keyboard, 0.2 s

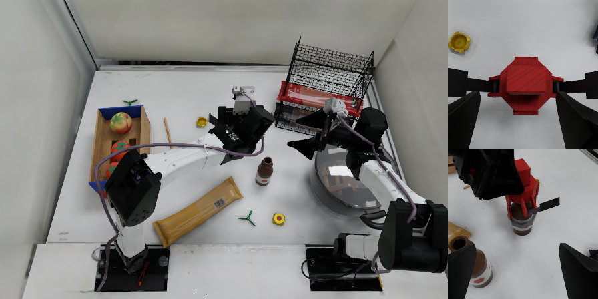R 213 744 478, -92 8 39, 39 0 92, 80. L 49 783 530, -3 48 87, 100 1 3, 75. Camera 951, 1 87 49, 100 -1 0

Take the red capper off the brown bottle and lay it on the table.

R> x1 L> r1 w5 x1
